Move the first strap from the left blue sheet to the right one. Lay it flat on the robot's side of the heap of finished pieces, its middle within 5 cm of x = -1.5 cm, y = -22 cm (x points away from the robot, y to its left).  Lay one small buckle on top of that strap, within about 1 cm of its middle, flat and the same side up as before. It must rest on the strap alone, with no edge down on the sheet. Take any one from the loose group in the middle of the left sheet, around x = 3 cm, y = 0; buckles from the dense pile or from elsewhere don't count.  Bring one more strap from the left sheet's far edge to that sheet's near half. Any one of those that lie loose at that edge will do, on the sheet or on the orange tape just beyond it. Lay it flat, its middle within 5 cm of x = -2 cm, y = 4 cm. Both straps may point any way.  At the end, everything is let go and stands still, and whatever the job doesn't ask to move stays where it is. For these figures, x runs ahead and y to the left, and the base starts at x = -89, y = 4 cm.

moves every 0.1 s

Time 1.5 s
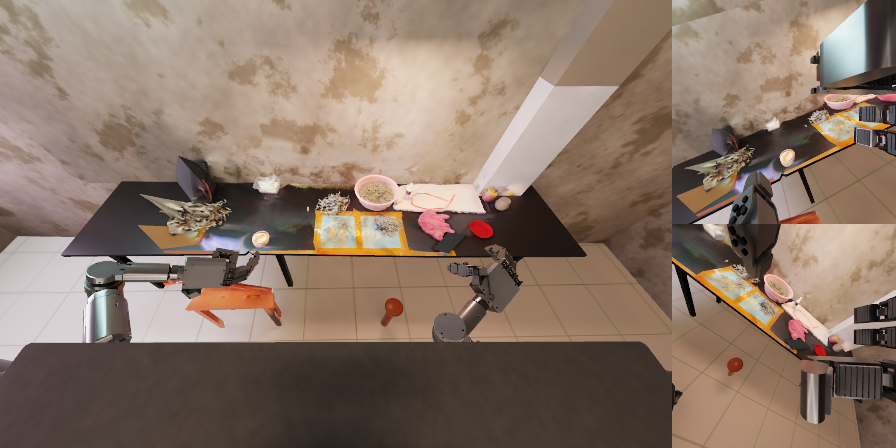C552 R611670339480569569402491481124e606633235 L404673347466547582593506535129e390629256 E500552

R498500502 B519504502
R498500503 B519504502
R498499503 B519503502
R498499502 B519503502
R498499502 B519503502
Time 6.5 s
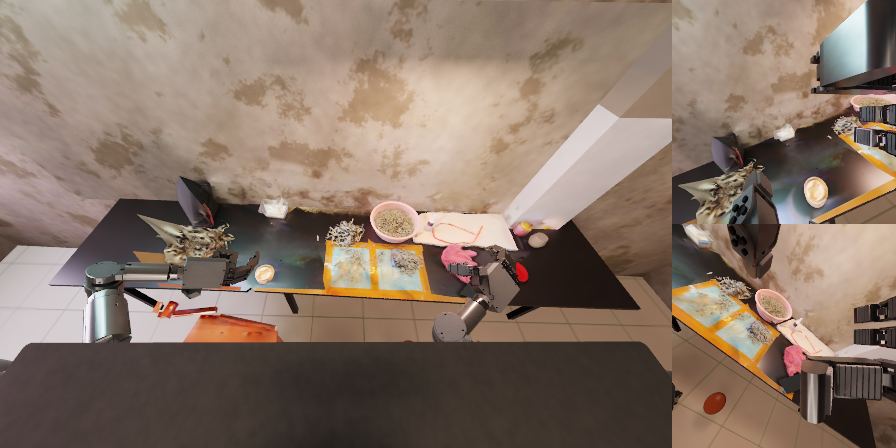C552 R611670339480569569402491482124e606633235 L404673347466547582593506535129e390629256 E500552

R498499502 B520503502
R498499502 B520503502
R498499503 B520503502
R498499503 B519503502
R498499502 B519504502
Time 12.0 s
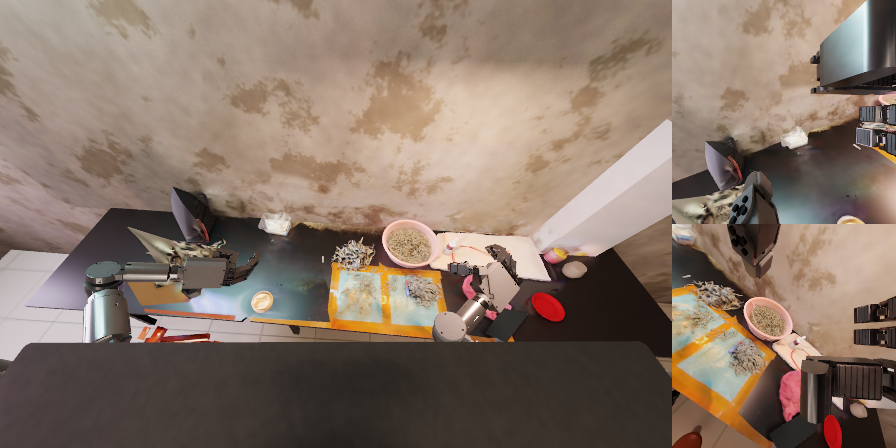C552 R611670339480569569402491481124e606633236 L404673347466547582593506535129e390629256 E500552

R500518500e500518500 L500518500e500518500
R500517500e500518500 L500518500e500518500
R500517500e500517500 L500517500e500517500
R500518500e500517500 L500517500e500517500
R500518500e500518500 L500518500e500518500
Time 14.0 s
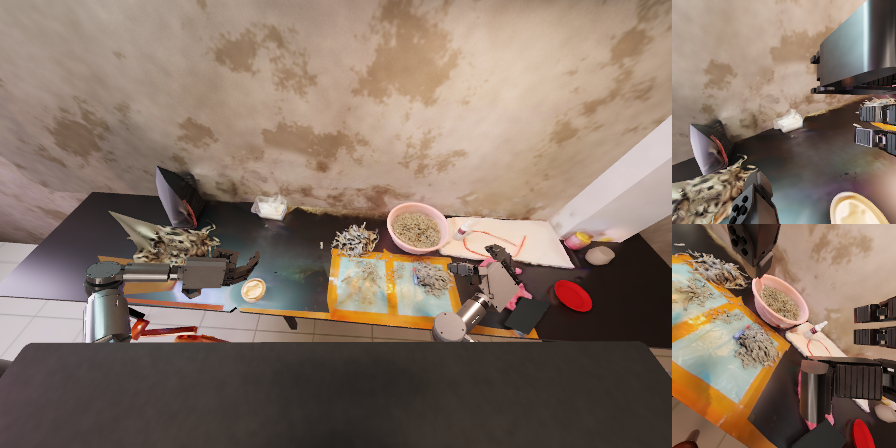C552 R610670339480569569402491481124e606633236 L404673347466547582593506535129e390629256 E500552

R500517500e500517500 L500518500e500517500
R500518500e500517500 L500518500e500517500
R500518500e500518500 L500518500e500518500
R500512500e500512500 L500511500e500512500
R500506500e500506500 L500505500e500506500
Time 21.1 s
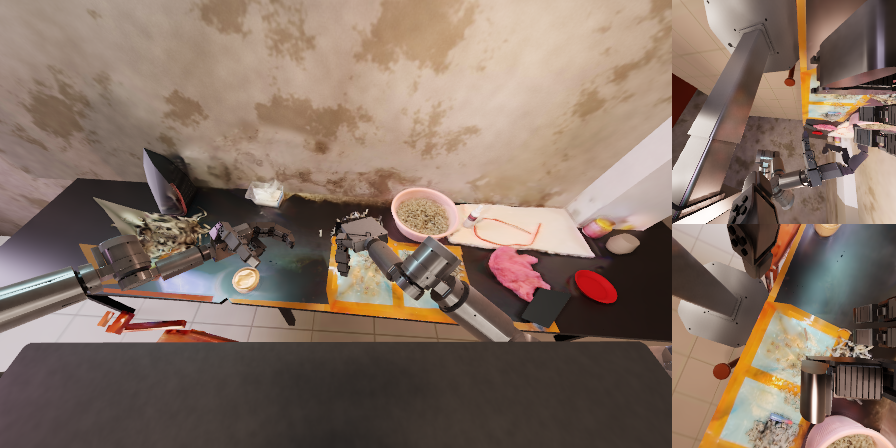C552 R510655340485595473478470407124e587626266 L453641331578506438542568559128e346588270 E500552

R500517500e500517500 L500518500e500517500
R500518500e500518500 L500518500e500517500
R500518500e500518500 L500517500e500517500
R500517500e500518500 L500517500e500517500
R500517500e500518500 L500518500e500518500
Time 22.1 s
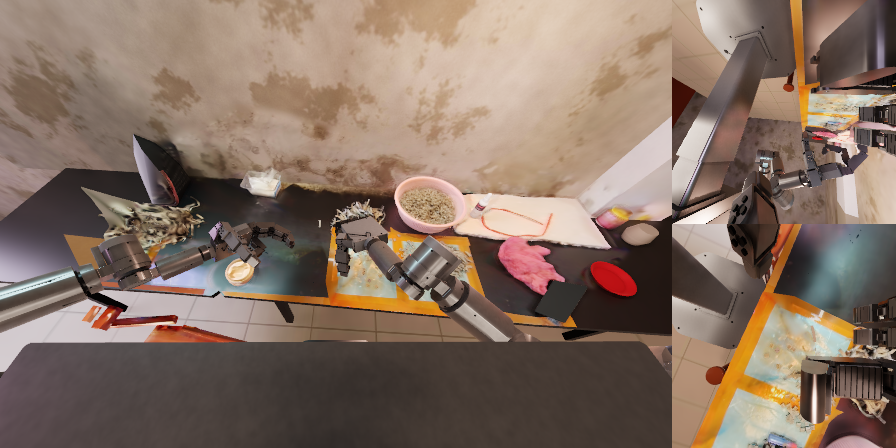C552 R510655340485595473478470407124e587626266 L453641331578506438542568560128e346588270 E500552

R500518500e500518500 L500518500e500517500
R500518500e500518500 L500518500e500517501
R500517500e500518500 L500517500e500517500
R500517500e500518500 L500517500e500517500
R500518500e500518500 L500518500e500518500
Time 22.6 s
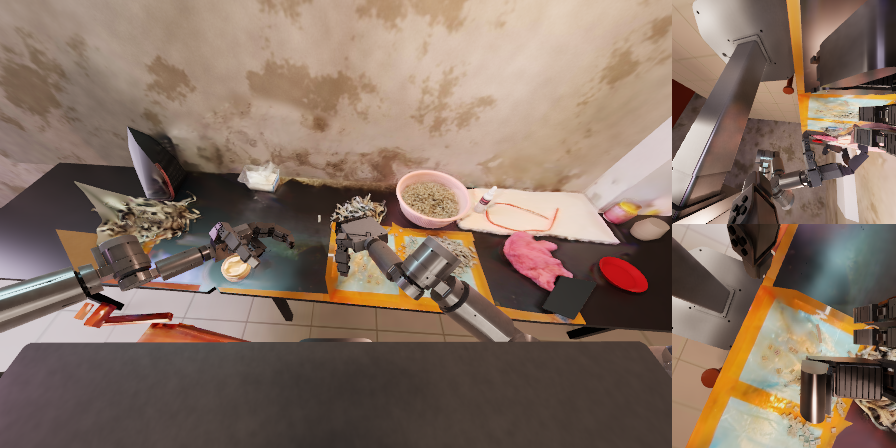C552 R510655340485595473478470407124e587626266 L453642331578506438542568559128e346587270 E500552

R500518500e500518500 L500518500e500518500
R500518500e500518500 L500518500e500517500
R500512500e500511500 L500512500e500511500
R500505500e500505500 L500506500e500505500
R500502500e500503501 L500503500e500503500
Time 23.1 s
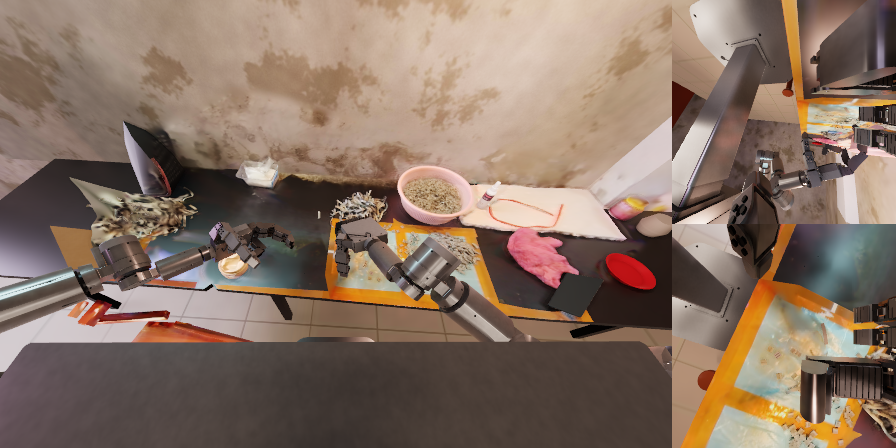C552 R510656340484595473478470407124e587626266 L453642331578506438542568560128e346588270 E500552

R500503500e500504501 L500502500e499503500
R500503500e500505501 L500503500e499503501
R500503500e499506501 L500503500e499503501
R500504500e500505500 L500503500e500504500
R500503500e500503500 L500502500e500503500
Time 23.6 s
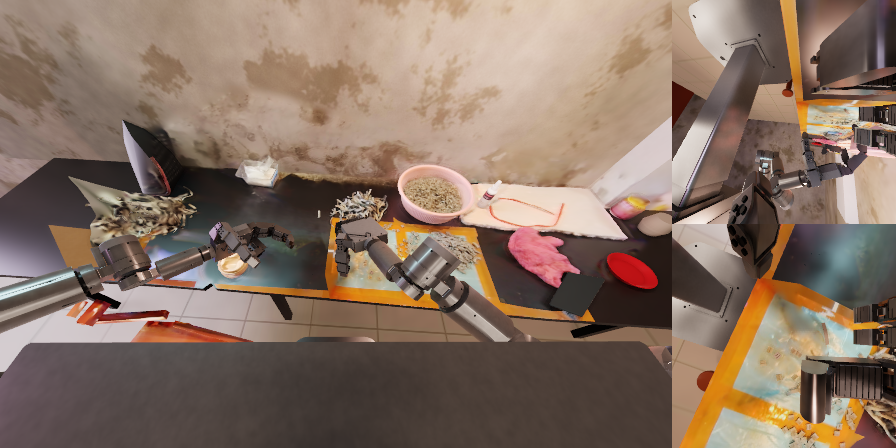C552 R510656340484595473478470407124e587626266 L453642331578506438542568560128e346588270 E500552

R500503500e500504500 L500503500e500503501
R500502500e500505501 L500503500e499503501
R501502500e500506501 L500503500e499503501
R500504500e500505500 L500503501e500504500
R500503500e500503500 L500502500e500503500
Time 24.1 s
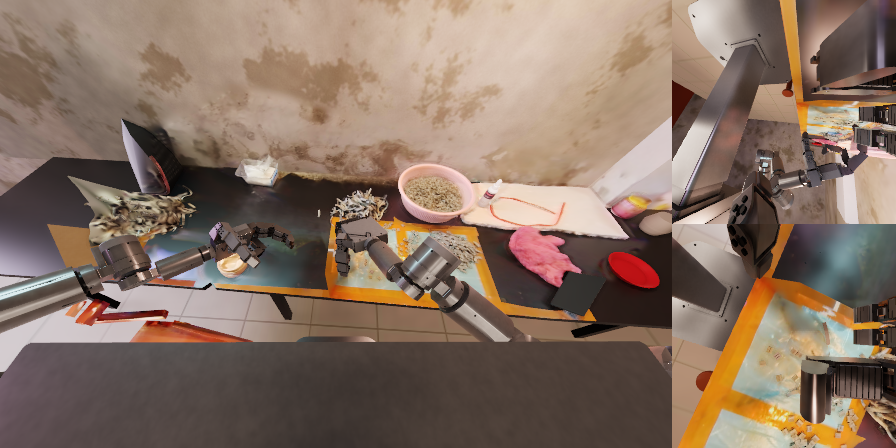C552 R510656340484595473478470407124e587626266 L453642331578506438542568560128e346588270 E500552

R500503500e500504501 L500504500e499503500
R500503500e500505501 L500503500e499503501
R500503500e499506501 L500503500e499503501
R500504500e500505500 L500504500e500504500
R500503500e500504500 L500503500e500503500
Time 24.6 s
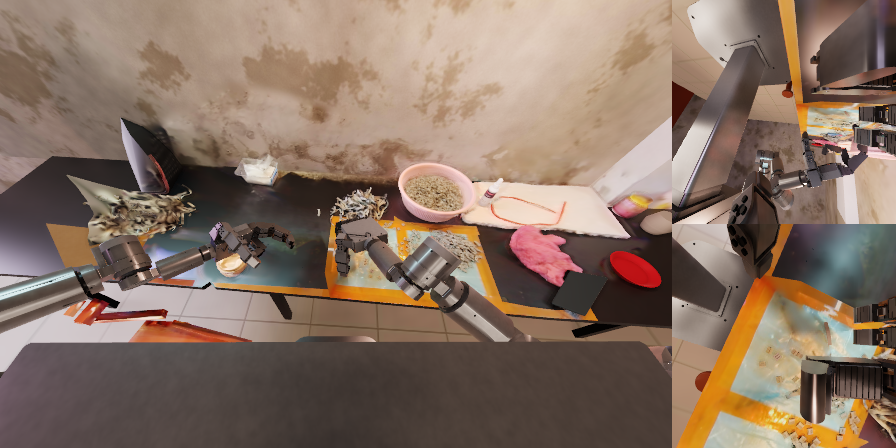C552 R510656340484595473478470407124e587626266 L453642331578506438542568560128e346588270 E500552

Re500503501 Le499502500
Re500503501 Le499501501
Re499503501 Le499501501
Re499503501 Le499501501
Re500503501 Le499501501
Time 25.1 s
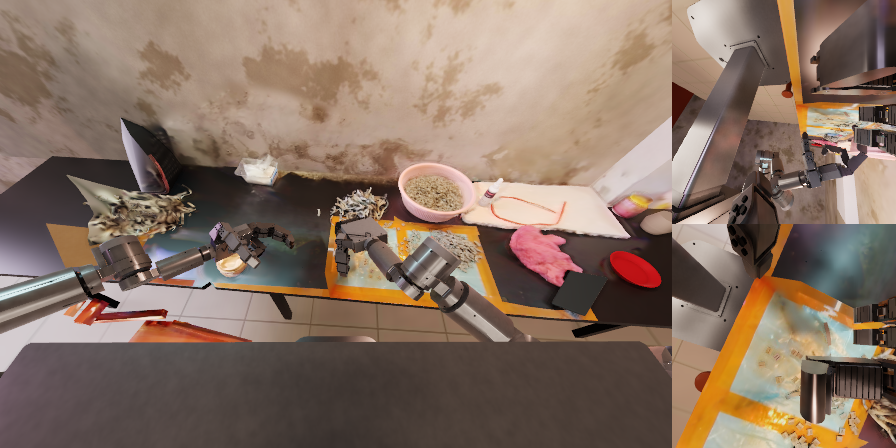C552 R510656340484595473478470407124e587626266 L453642331578506438542568560128e346588270 E500552

hold
hold
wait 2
R502504500500498500500
R503507499500496500500
R506514498500493500500
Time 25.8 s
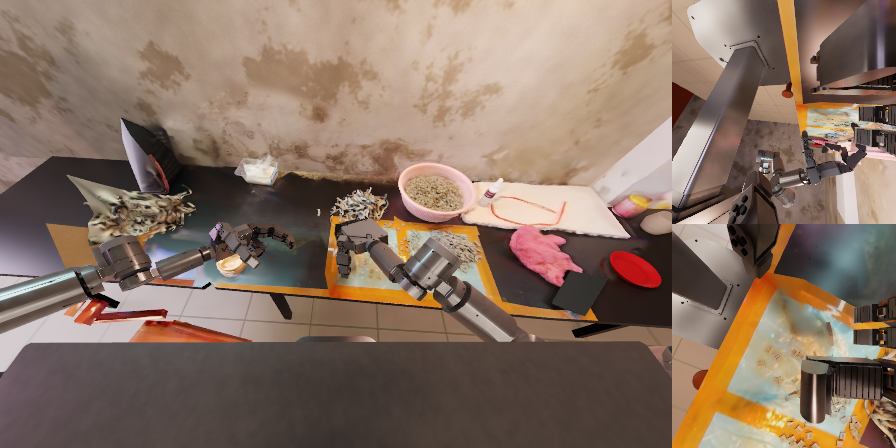C552 R511658339485595472483470406124e590627266 L453642331578506438542568560128e346588270 E500552

R508520497500489500500e523504498
R508517497500491499500e517503496
R504511497500495500500
R502505499
R501502500
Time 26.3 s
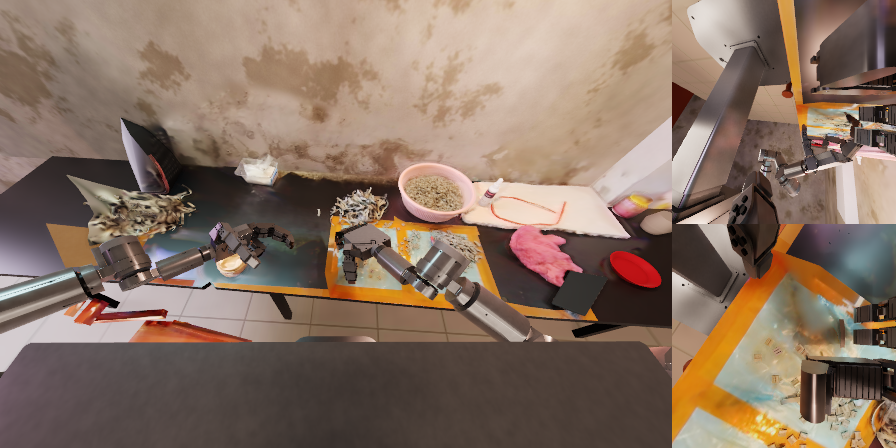C552 R514664338489595471493471405124e597627265 L453642331578506438542568560128e346588270 E500552

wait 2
R500501500
R500502500
R500503500
R500503500
R500503500
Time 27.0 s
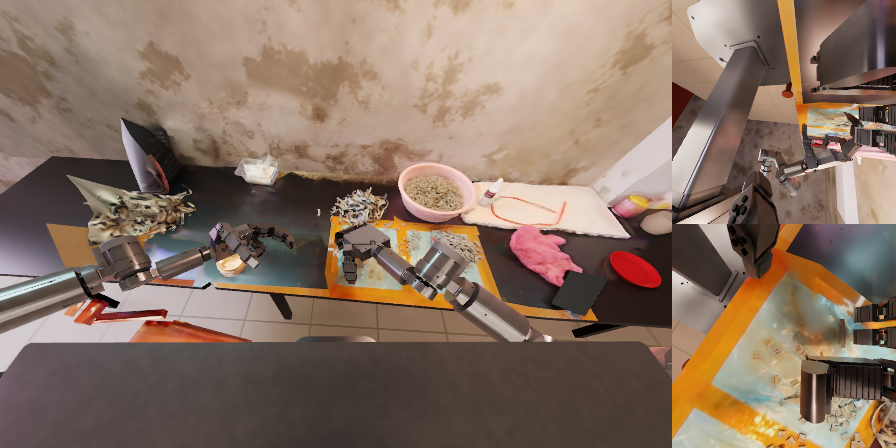C552 R513665339489595472493471405124e597627265 L453642331578506438542568560128e346588270 E500552

R500502500e496503494
R500502500e495503494
R499503500
R500502500
R500502500
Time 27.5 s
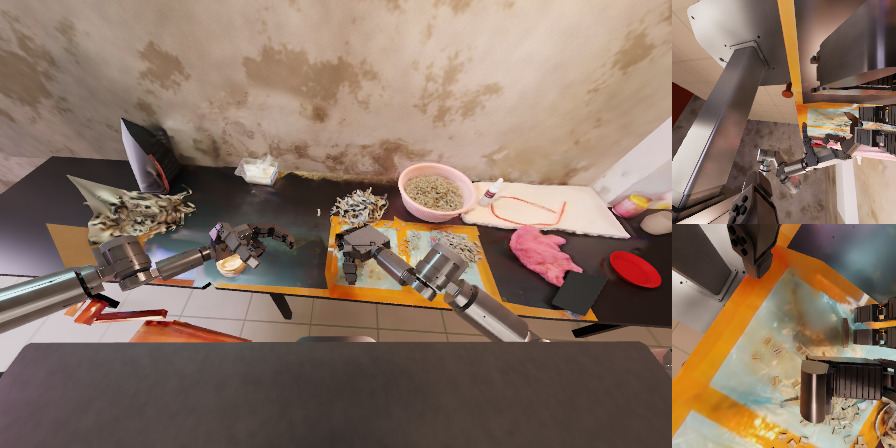C552 R514666339489595472493471405124e597628263 L453642331578506438542568560128e346588270 E500552

R500503500
R500503500
R500502500
R500500500
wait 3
R500501496
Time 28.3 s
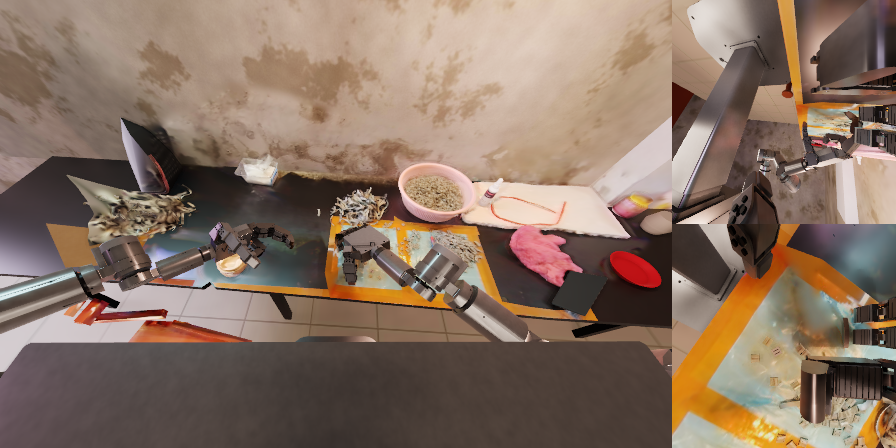C552 R514667339489595472493471404123e596628262 L453642331578506438542568560128e346588270 E500552

R500501493500502500500
R500500485500504500500
R498500478500506500500
R498501472500507500500
R498501469500508500500
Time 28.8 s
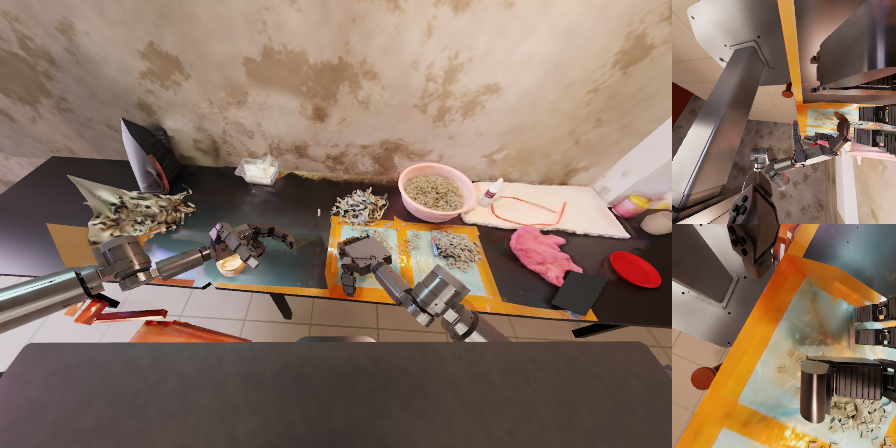C552 R514667328487596474484472405124e591631249 L453642331578506438542568560128e346588270 E500552

R500502468499507500500
R500501468499505501500e485501453
R501500468e489499453
R501501467
R502502471
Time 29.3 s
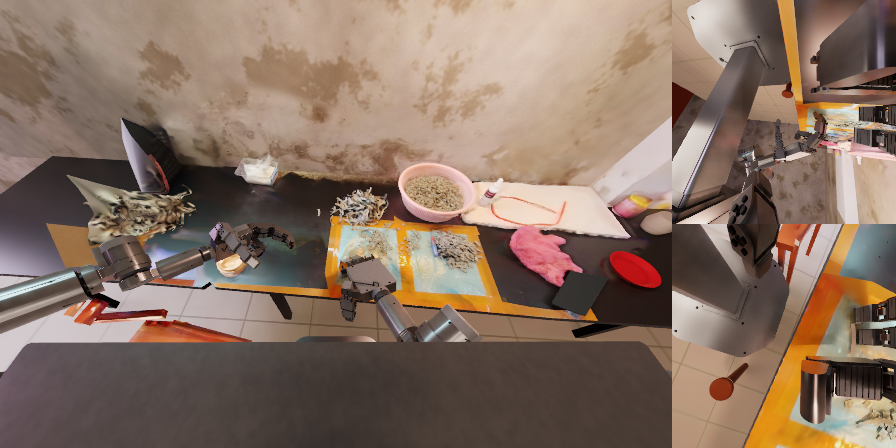C552 R514667311485595474478471407124e586632227 L453642331578506438542568560128e346588270 E500552

R502501475
R501501483e492494471
R501501490e488493474
R500496494
R500491498
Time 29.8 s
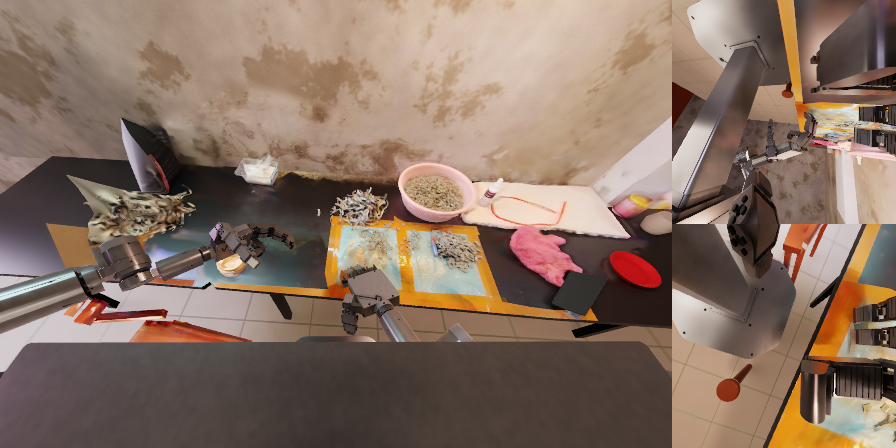C552 R515666304485595473478471407124e587630219 L453642331578506438542568560128e346588270 E500552

R504492500500493500500
R508493501500484500500e532510523
R514496503500473500500e564512554
R518499505500465501500
R517500507500471500500
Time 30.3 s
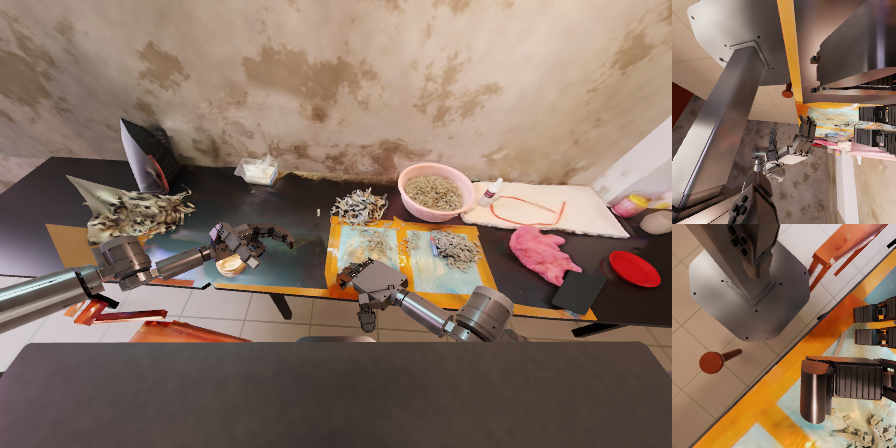C552 R520663305496595469519471406124e612632242 L453642331578506438542568560128e346588270 E500552

R512500508500480499500
R506500505501490500500e532479546
R504501502e511492514
hold
hold
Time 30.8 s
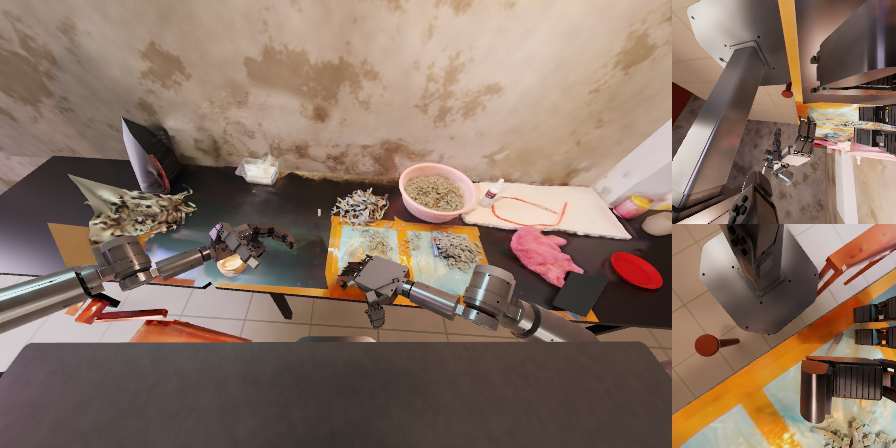C552 R522663307501595470532471410124e626625260 L453642331578506438542568560128e346588270 E500552

hold
R501501500
R501501499
R501501498
R501501498500501500500e503498504
R501501498e503498505
R502501499
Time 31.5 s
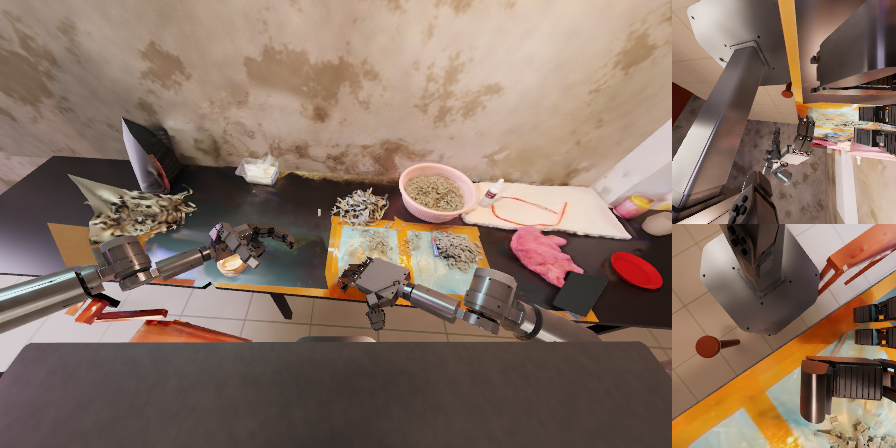C552 R523664306501595470531471409124e627624260 L453642331578506438542568560128e346588270 E500552

R502501498
R501501498500501500500
R501501498
R501502498
R501501498500501500500
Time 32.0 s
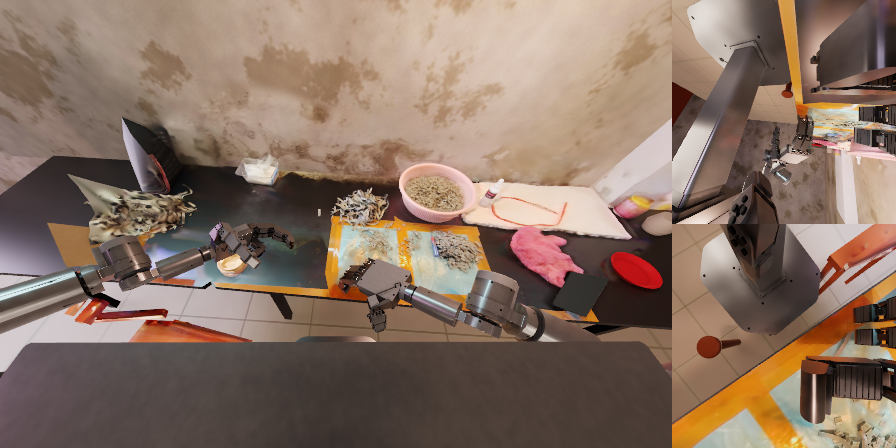C552 R524664305501595470530471409124e627625259 L453642331578506438542568560128e346588270 E500552

R501501498
R502501498
R501501498
R501501498500501500500
R502501498
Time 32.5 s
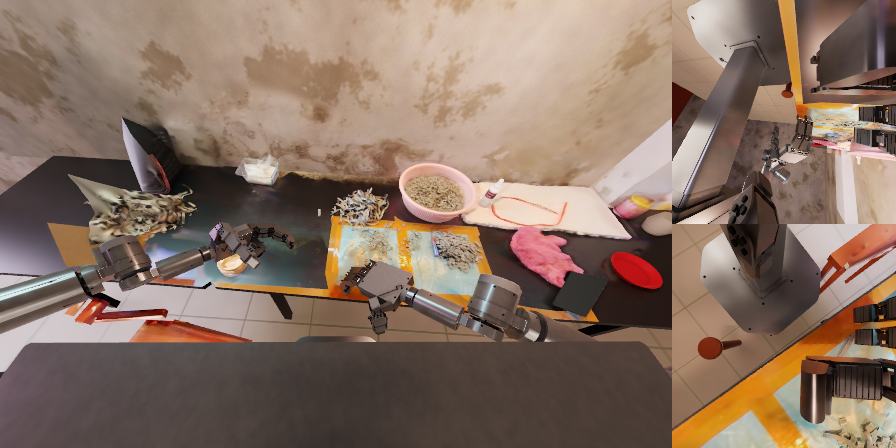C552 R524665304500595470529471409124e627625256 L453642331578506438542568560128e346588270 E500552

R501501498
R501501498500501500500
R501502498
R501501498
R501501498
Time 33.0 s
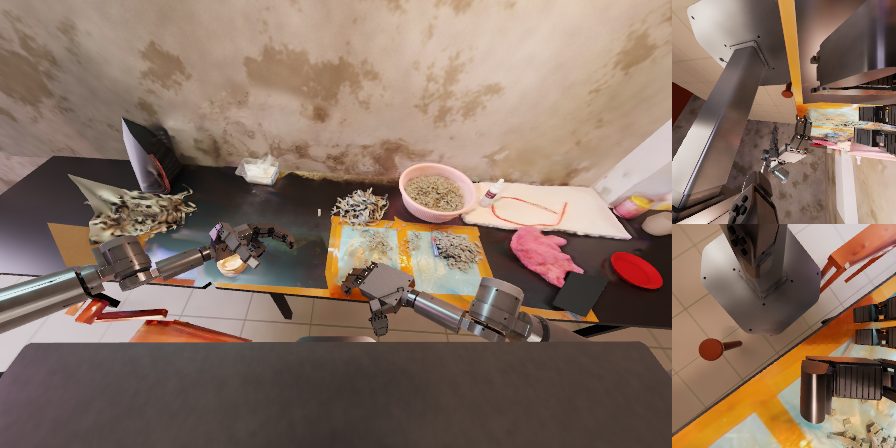C552 R525665303500595470528471408124e627626255 L453642331578506438542568560128e346588270 E500552

R501502499
R500502500
R500502500
R500503500
R500503500
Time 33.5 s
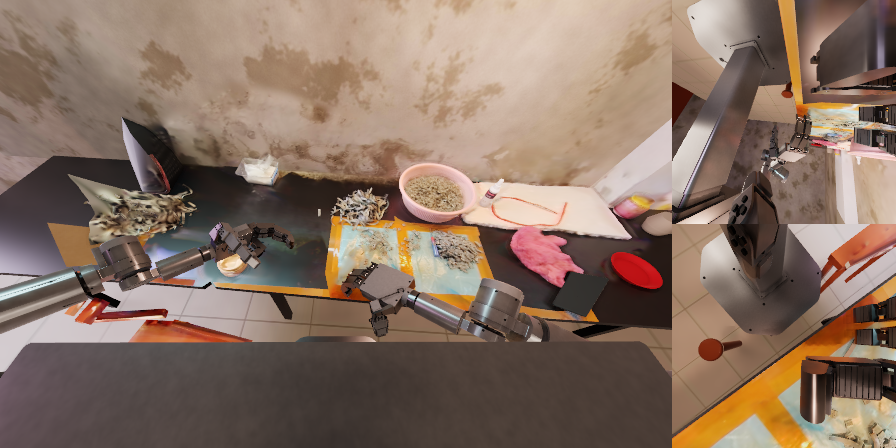C552 R525666302500595470528471408124e627626254 L453642331578506438542568560128e346588270 E500552

R500503500
R500503500
R500502500
R500502500
R500503500
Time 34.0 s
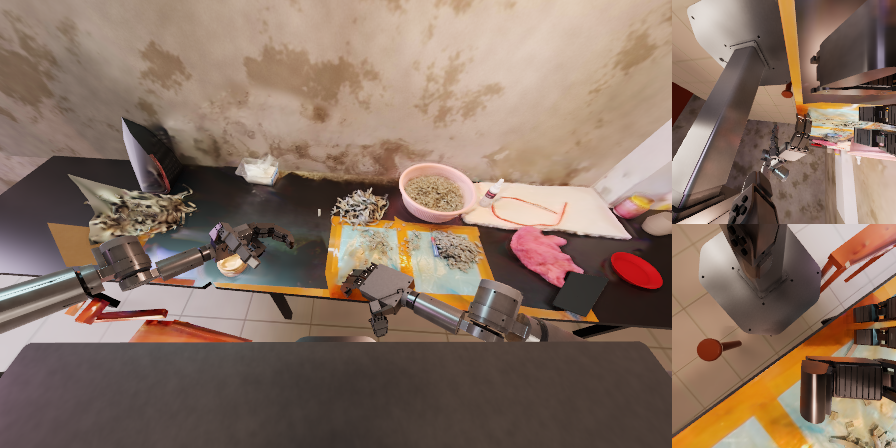C552 R525666303499596470528472408124e628626254 L453642331578506438542568560128e346588270 E500552

R500500500
R500500500
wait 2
R500501500
R499502500
R500502499500504500500
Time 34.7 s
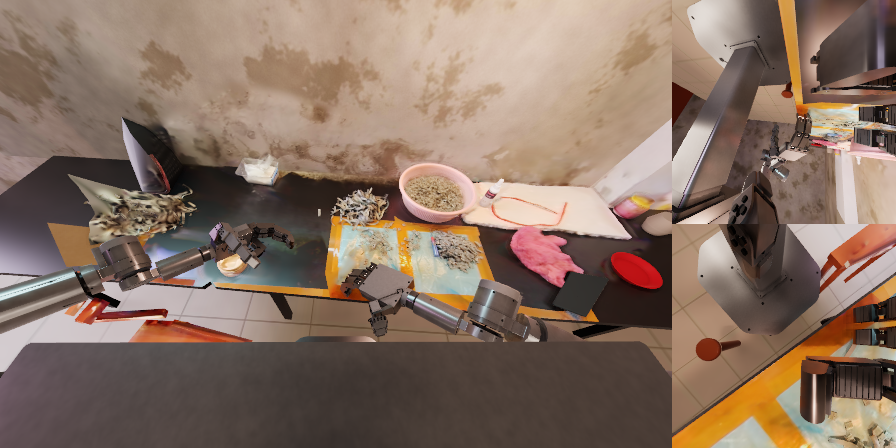C552 R525667303499596471527472408124e626627251 L453642331578506438542568560128e346588270 E500552

R501501498500507500500
R502501496499512500500
R503501494499518500500
R513501493500519500500e469508435
R523501493500517500500e478500437
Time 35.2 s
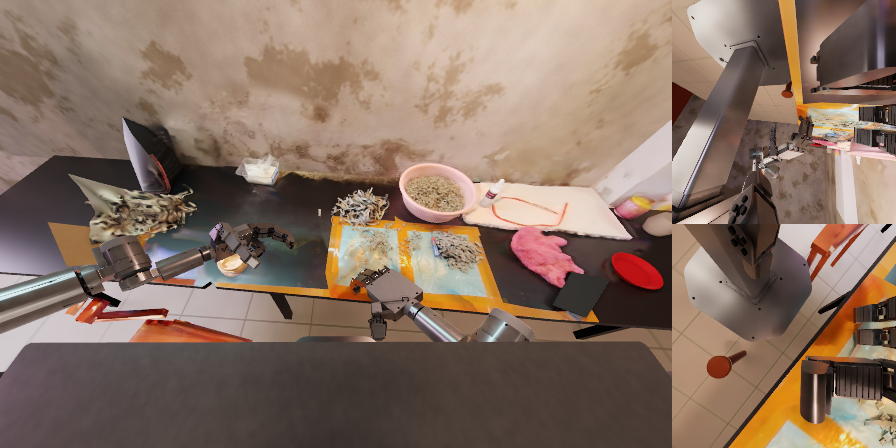C552 R529667301490595472501472404124e617631230 L453642331578506438542568560128e346588270 E500552

R528502494499508500500
R531502496499499500500
R534502499500495499500
R533501500500494499500
R533501501500494499500
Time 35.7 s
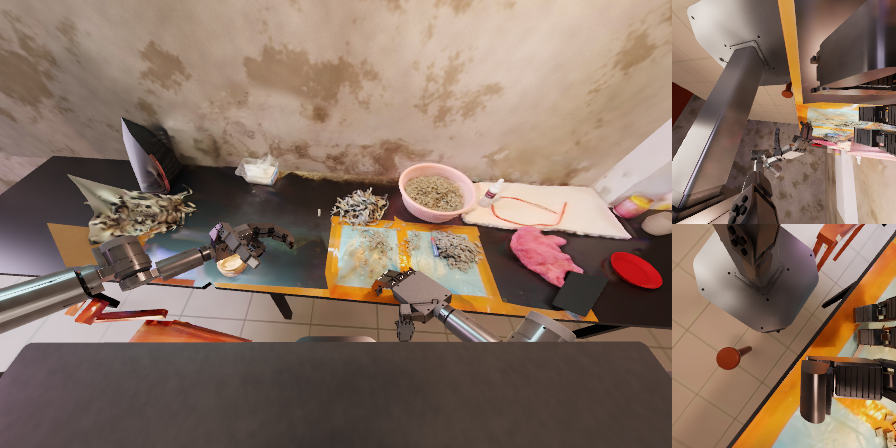C552 R546667300491595471503471404124e633625227 L453642331578506438542568560128e346588270 E500552

R533502502500495499500
R533502503500495500500
R533501503500495500500
R534501503500496499500
R533501504500497499500e534466514
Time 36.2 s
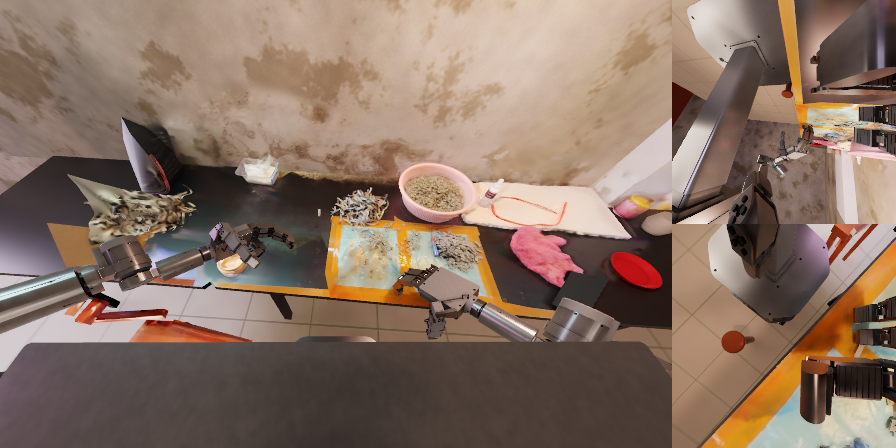C552 R563667302493595470511471405124e654610233 L453642331578506438542568560128e346588270 E500552

R532502503500500499500e526471505
R534502504501502498500
R533502502500506499500
R532501502500508500500
R528501502500508500500
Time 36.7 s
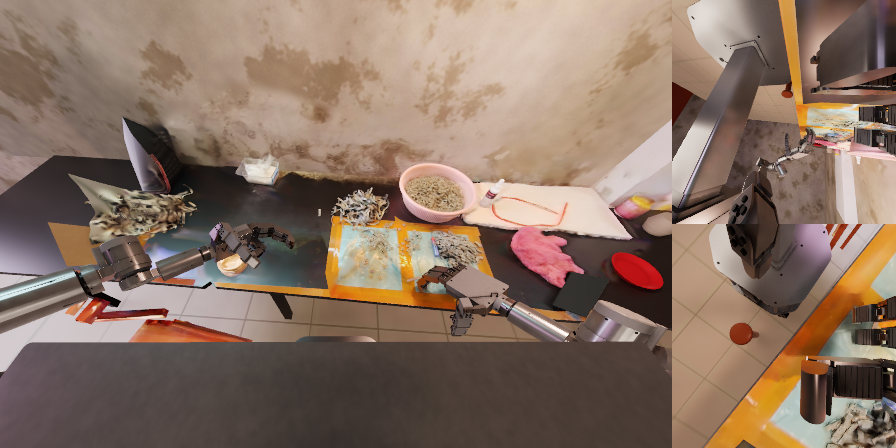C552 R581667304490595471502471404124e662599228 L453642331578506438542568560128e346588270 E500552

R525501501500507499500
R518501500500504499500
R510501500500502500500
R504499500
R501496500
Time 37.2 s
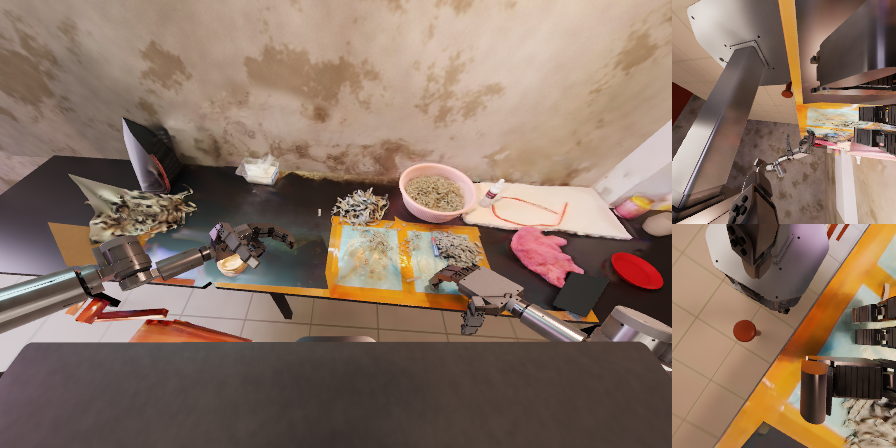C552 R588667304489595472496471404124e662597223 L453642331578506438542568560128e346588270 E500552

R500493500
R500492500
R497489506
R493486512
R493487512
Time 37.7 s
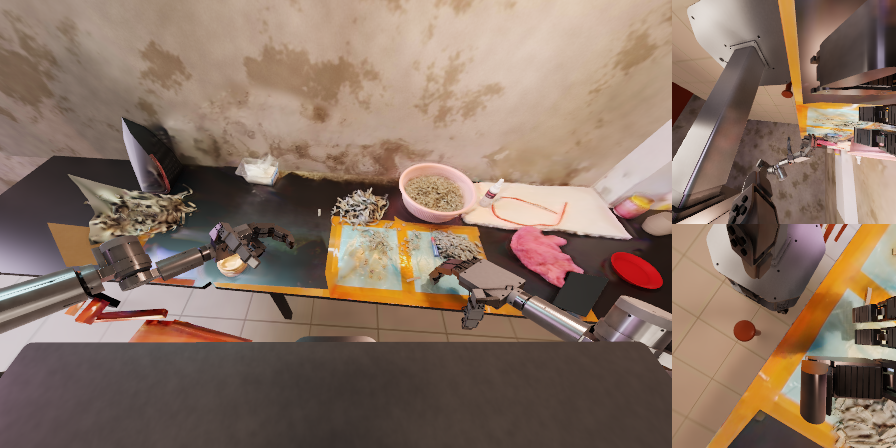C552 R586661307490595471495471404124e665594228 L453642331578506438542568560128e346588270 E500552

R495490509
R498495504
Re503497506
Re502498505
hold
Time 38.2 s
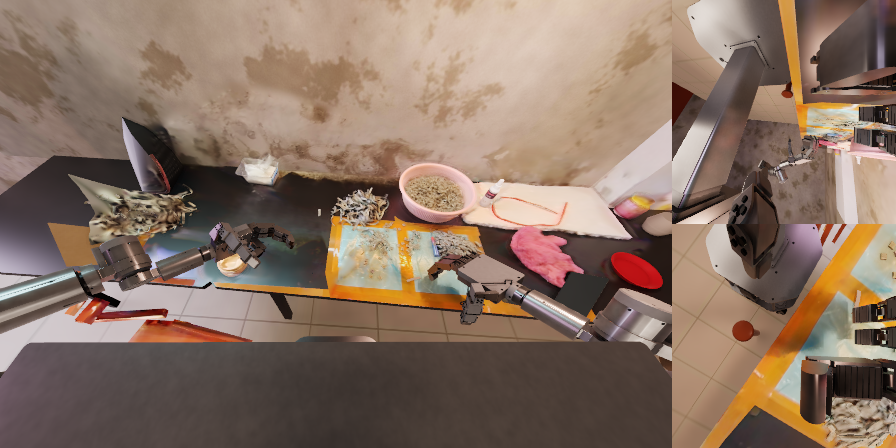C552 R585659309489595471496471404124e666593232 L453642331578506438542568560128e346588270 E500552

hold
hold
R496501500500498500500
R492502500500496500500
R484505500500491500500
R476507500500487500500
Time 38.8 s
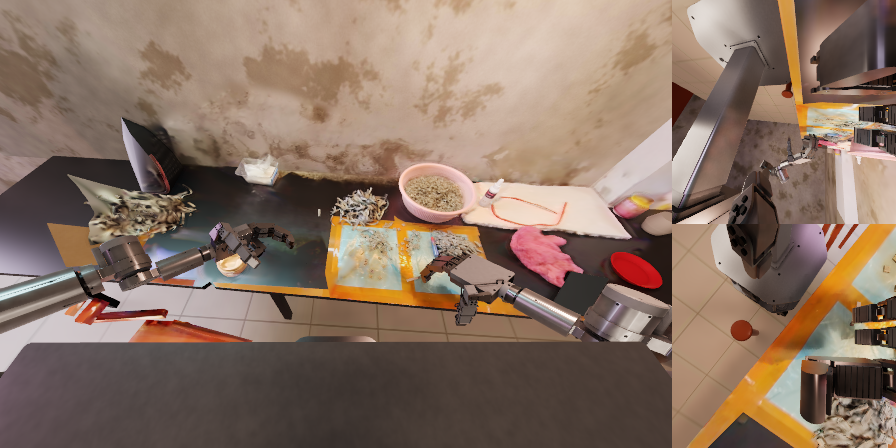C552 R580661309493595470505471404124e666594238 L453642331578506438542568560128e346588270 E500552

R474506501500486500500
R475506501500485500500
R483504501501490500500
R489502501501494500500
R495501501e500496513
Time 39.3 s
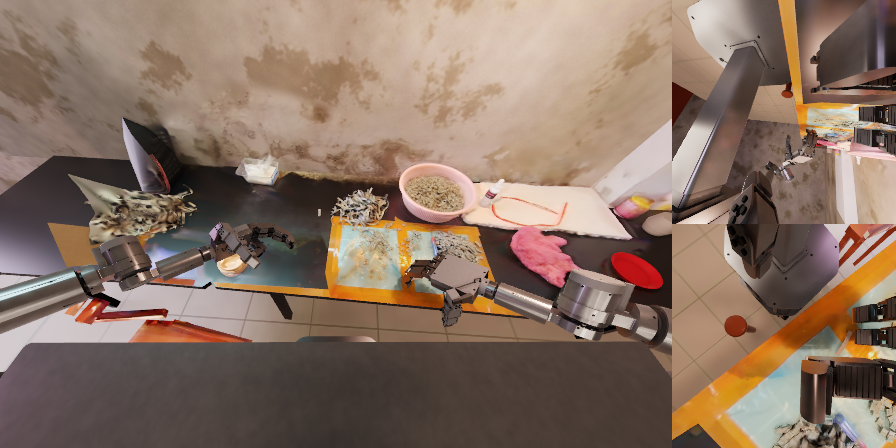C552 R570663308498595470524471407124e665594251 L453642331578506438542568560128e346588270 E500552

Re501496507
hold
hold
hold
R501501499
R502502499
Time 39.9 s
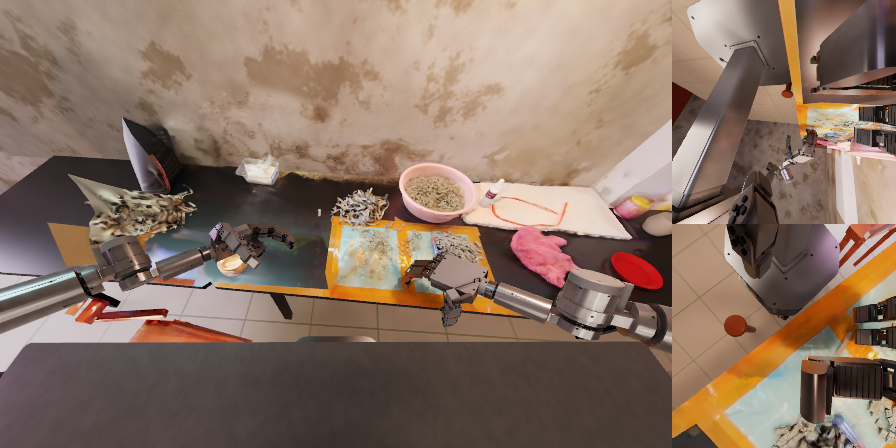C552 R570664308499595470524471407124e665593252 L453642331578506438542568560128e346588270 E500552

R502502500
R502501500
R502501500
R502502499499499500500
R502502499e502496503
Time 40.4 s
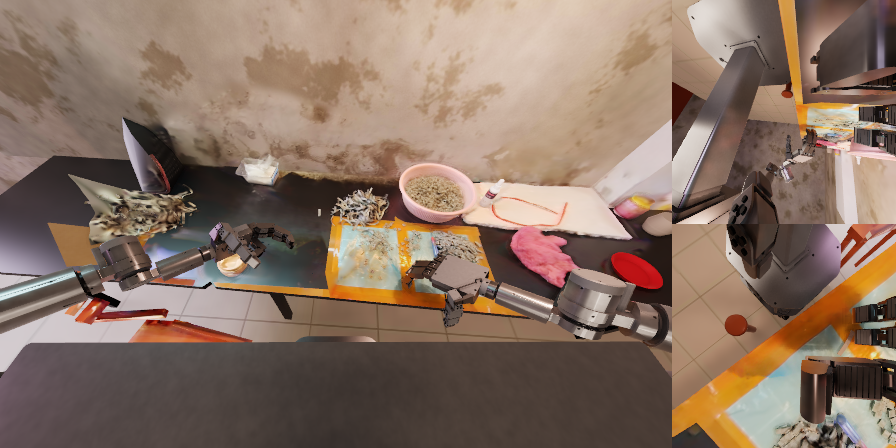C552 R571664308499595470525471408124e666592252 L453642331578506438542568560128e346588270 E500552

R502501500
R502501500
R502502500500499500500
R502502500
R502501500
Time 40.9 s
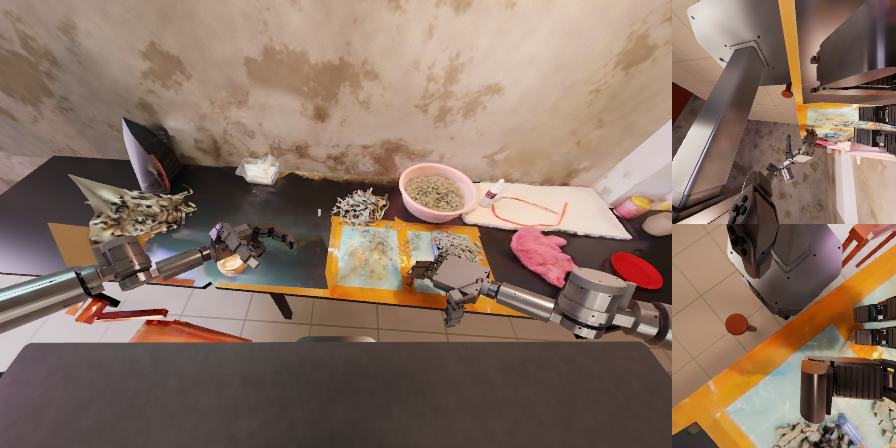C552 R572664308499595470526471408124e666591252 L453642331578506438542568560128e346588270 E500552

R502501499
R502502499
R501502500
R500502500
R500503500
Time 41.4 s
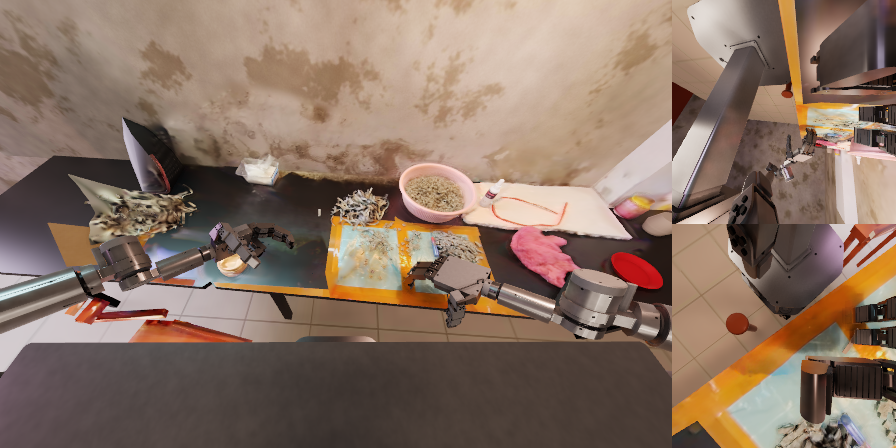C552 R573665308500595470526471408124e666591251 L453642331578506438542568560128e346588270 E500552

R500503500
R500503500
R500503500
R500503500
R500503500
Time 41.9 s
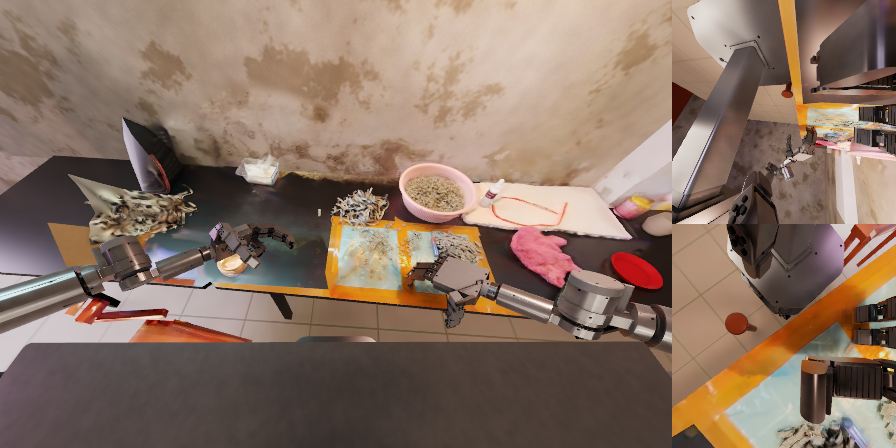C552 R573666308499595470526471408124e666592251 L453642331578506438542568560128e346588270 E500552

R500500500
R500500500
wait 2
R500502500
R500503500
R500502500500502500500
R501501499500504500500
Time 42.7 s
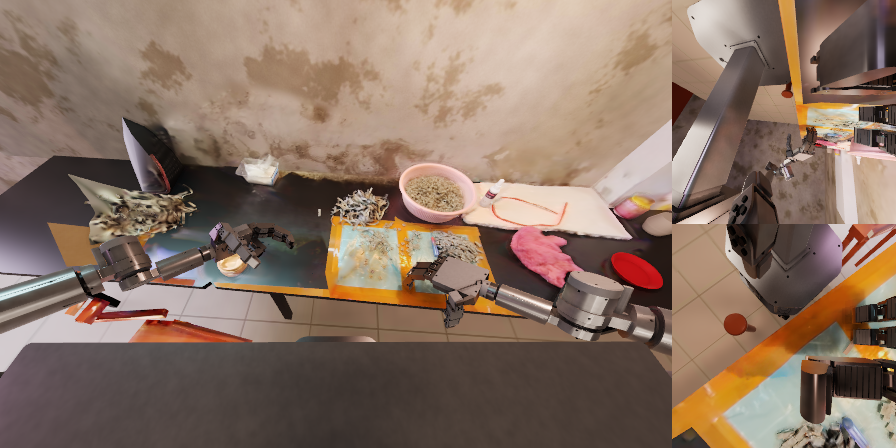C552 R573666308498595470524471407123e665594248 L453642331578506438542568560128e346588270 E500552

R503501499500510500500
R504501498500516500500
R509502496500520500500
R514502495500522500500
R517502494500518500500
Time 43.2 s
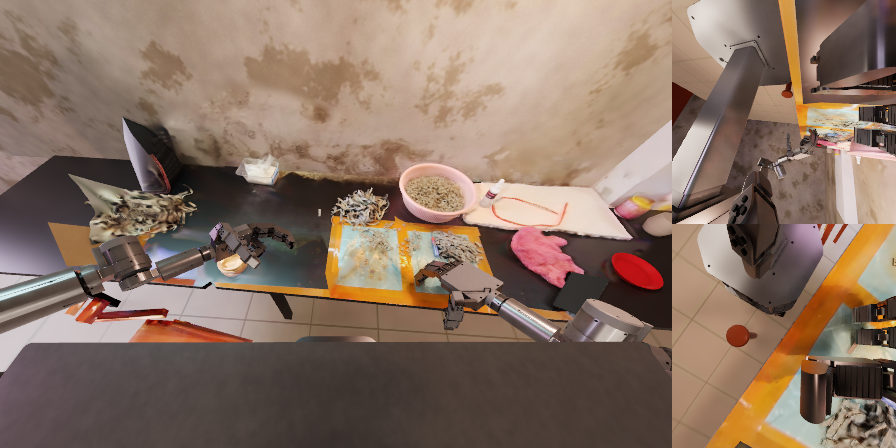C552 R578667307489596473494472404124e660603232 L453642331578506438542568560128e346588270 E500552

R520502495499514500500
R515501496499509500500
R509501497500505500500
R504499499
R501496500
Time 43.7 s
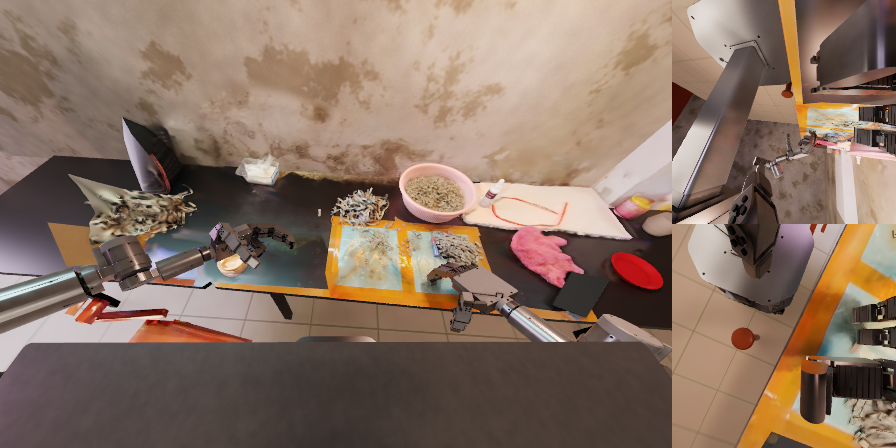C552 R584666306486595474481471406124e657604223 L453642331578506438542568560128e346588270 E500552

R500494500
R500493500
R497489506
R495485513
R495487512
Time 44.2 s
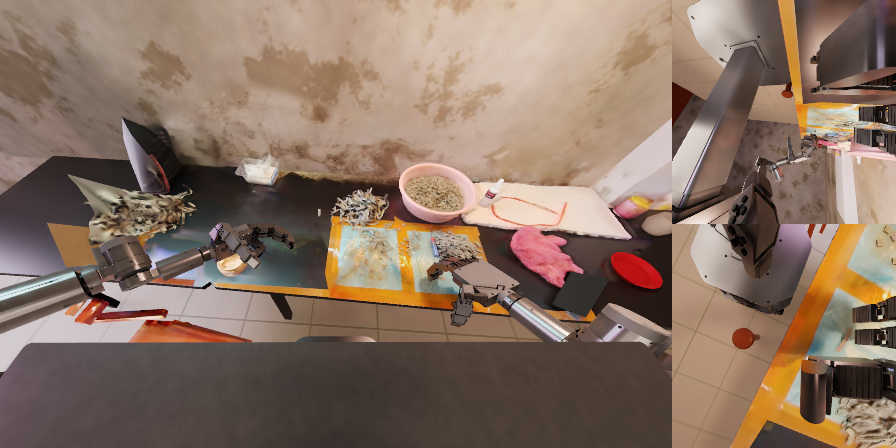C552 R582661309486595473481471406124e659604228 L453642331578506438542568560128e346588270 E500552

R496490509
R498495505
R500499502
hold
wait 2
R496500503
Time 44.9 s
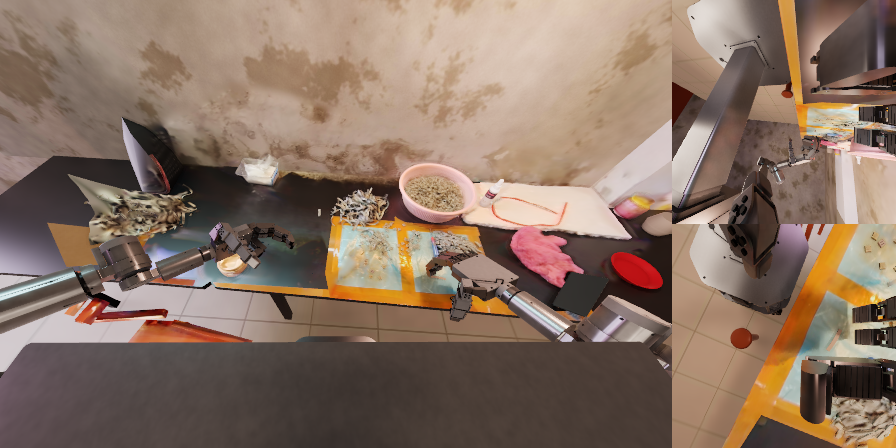C552 R581659311486595474482471406124e659604233 L453642331578506438542568560128e346588270 E500552

R493499506500499500500
R485496514500498500500
R478494520500498500500
R470490527500497501500
R464489532500497501500
